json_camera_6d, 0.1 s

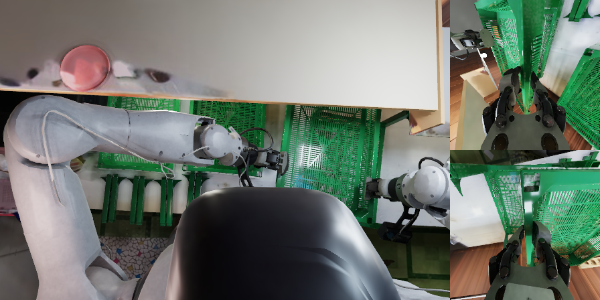R 393 109 795, -11 15 98, -98 -18 -8, 15. L 154 39 800, 80 23 55, -58 4 82, 18. Camera 1072, 0 -17 -99
{"right": {"position": [0.393, 0.109, 0.795], "rotation": [-0.167, 0.971, -0.169, -0.979, -0.183, -0.084], "gripper": 0.015}, "left": {"position": [0.154, 0.039, 0.800], "rotation": [-0.169, 0.972, -0.166, -0.576, 0.039, 0.817], "gripper": 0.018}}

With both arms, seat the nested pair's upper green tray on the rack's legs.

{"right": {"position": [0.409, 0.113, 0.795], "rotation": [-0.168, 0.971, -0.169, -0.980, -0.183, -0.080], "gripper": 0.000}, "left": {"position": [0.168, 0.045, 0.800], "rotation": [-0.178, 0.970, -0.168, -0.579, 0.035, 0.815], "gripper": 0.000}}
